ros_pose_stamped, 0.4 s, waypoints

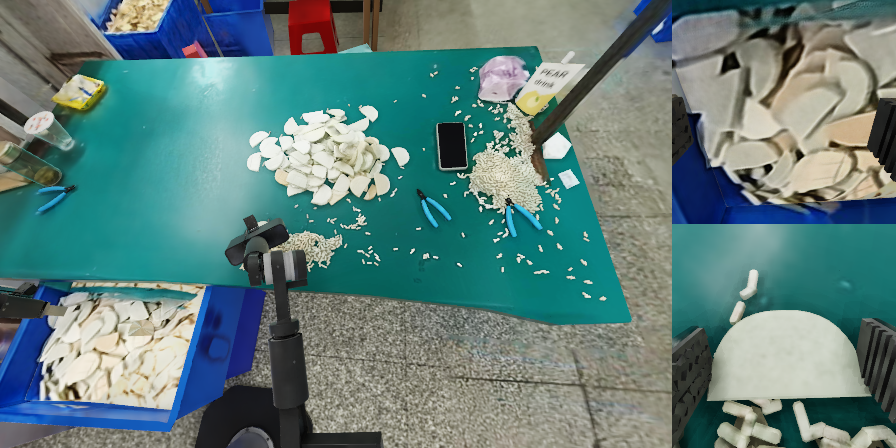R 753 -151 17, 58 35 -74, 52 -86 0, 63. L 500 372 27, 0 -1 -100, -6 -100 1, 80. Camera 489 -444 686, 39 11 -91, 8 -99 -8
right_pose: {position: {x: 0.7532, y: -0.1507, z: 0.0168}, orientation: {x: -0.898, y: -0.251, z: -0.349, w: 0.097}}
right_gripper: {position: 0.0626}
left_pose: {position: {x: 0.4995, y: 0.3716, z: 0.0270}, orientation: {x: 1.000, y: -0.028, z: 0.001, w: 0.005}}
left_gripper: {position: 0.0796}

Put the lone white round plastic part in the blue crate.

right_pose: {position: {x: 0.7491, y: -0.1522, z: 0.0241}, orientation: {x: -0.898, y: -0.252, z: -0.347, w: 0.098}}
right_gripper: {position: 0.0218}
left_gripper: {position: 0.0798}
